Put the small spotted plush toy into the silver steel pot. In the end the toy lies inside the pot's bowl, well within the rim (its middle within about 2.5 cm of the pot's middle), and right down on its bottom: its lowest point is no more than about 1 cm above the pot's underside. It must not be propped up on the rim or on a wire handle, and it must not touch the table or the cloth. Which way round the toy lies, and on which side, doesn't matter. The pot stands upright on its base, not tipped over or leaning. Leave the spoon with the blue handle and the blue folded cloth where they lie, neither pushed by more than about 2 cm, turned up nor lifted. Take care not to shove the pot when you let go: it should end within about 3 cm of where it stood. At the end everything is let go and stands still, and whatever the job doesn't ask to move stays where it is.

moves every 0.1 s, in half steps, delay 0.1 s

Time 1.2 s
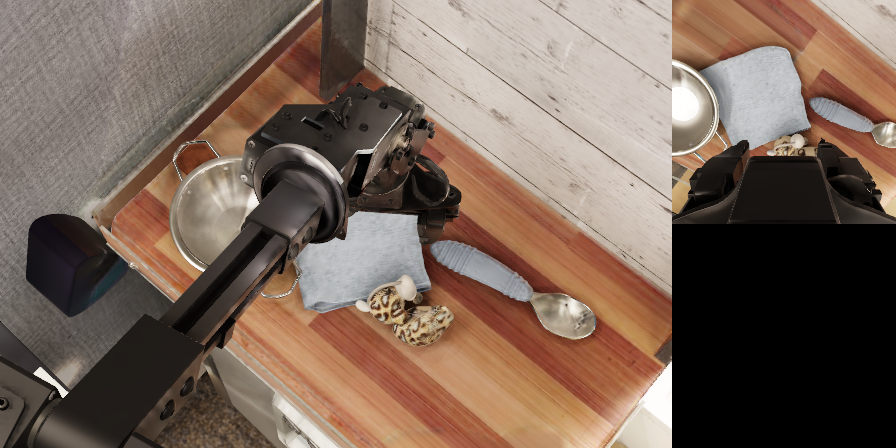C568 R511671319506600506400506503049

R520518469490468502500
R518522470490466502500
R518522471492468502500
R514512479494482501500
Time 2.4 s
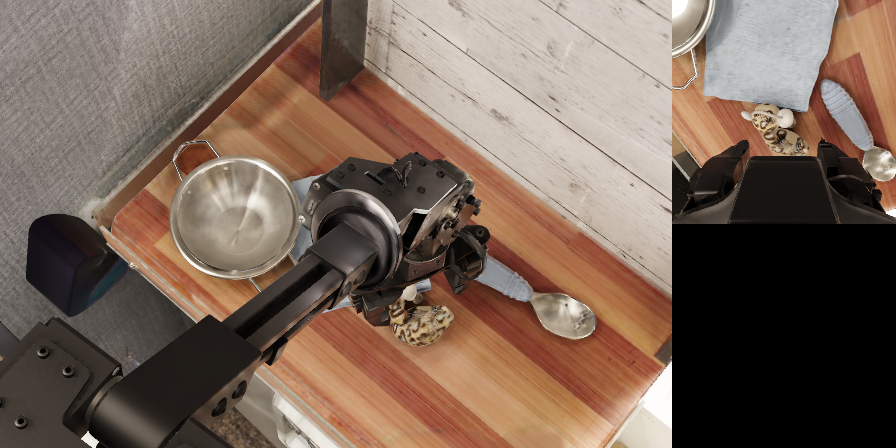C568 R516680310502600497409500458049

R503506493497488503500
R503500495
R503496497
R503496495
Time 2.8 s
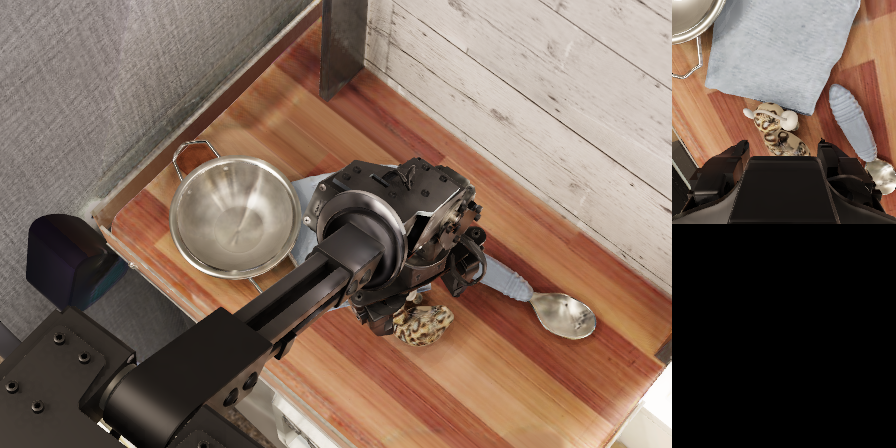C568 R516682309501600495413498451049

R503496497
R503496497
R503496497
R502496498
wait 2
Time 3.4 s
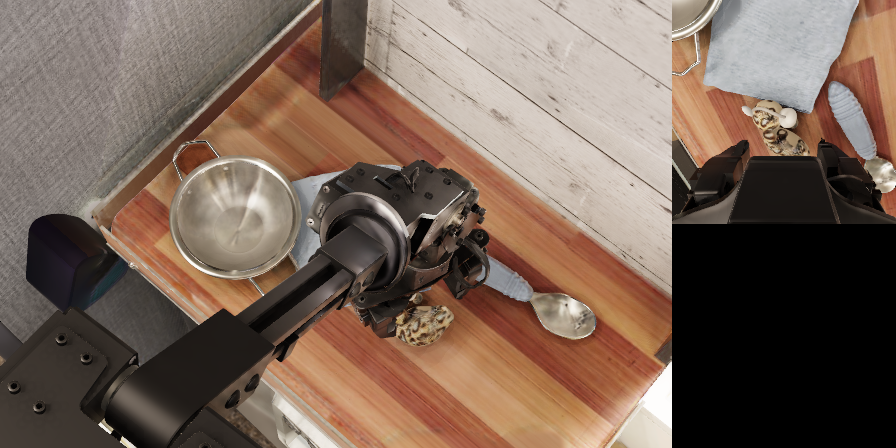C568 R516682309501600495413498451049

hold
R500516498
R500530498
R500532498
R497530495
R497524497
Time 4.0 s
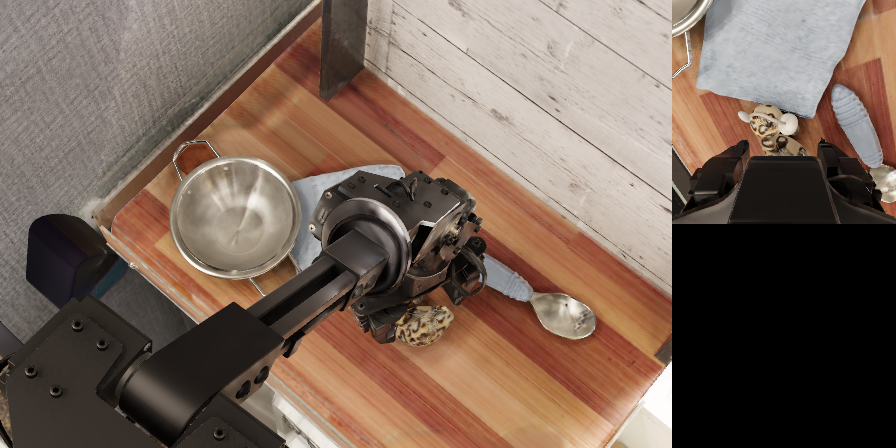C568 R516687309501600496413499451049

R497522497
R499520496500498500500
R499518496
R499518496
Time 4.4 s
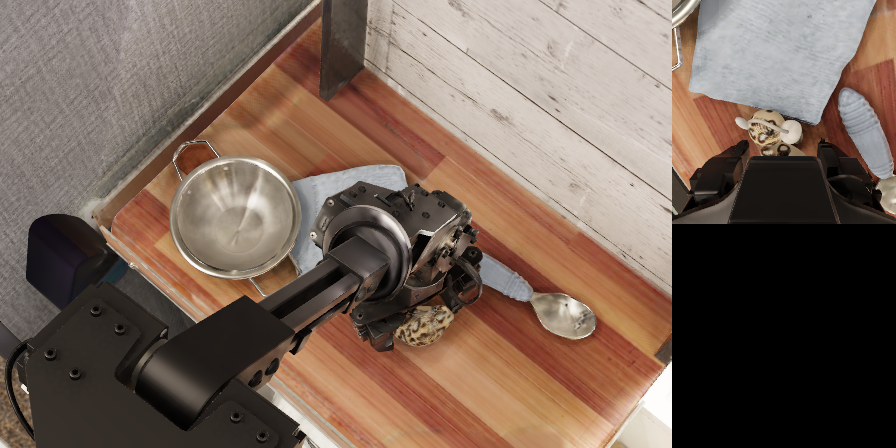C568 R516689309501600496413499450049

R500514498
R500510498
R500506498
hold
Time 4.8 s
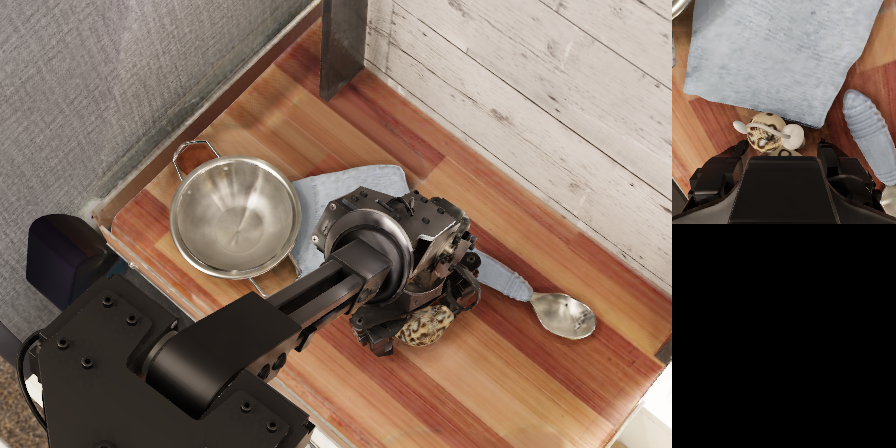C568 R516691308501600496413499450049

R498504498
hold
hold
hold
hold
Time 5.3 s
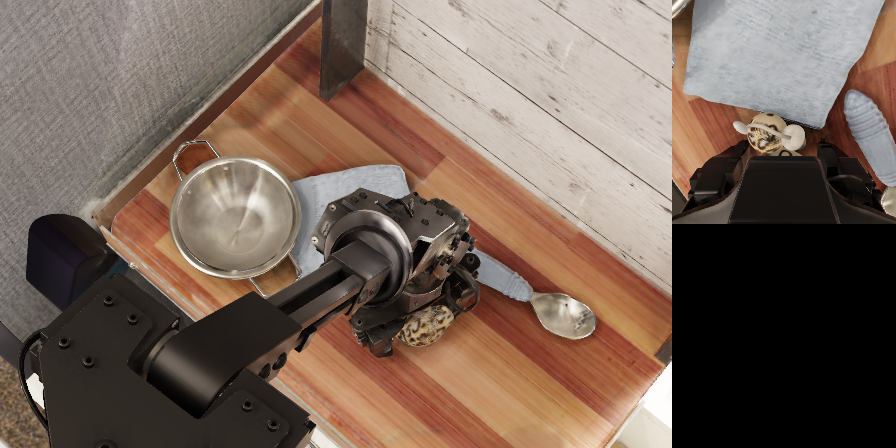C568 R516692308501600496413499450049

hold
R500500500500500500468
R500500500500500500468
R500500500500500500481
R500500500500500500493
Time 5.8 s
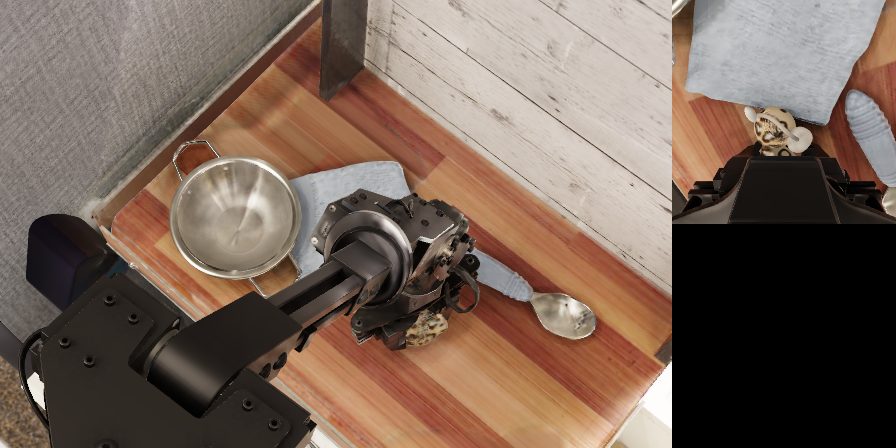C568 R516692308501600496413499450025

R500500500500500500492
R500500500500500500493
R495476503
R489452504
R461432519
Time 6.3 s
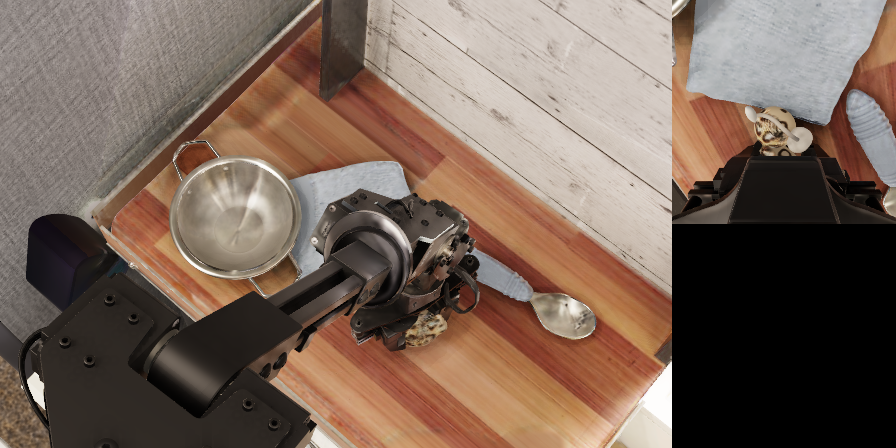C568 R516691308500600495413498450025

R438416536506500499490
R424436547506496499490
R429458548506494499490
R428472544504496501490
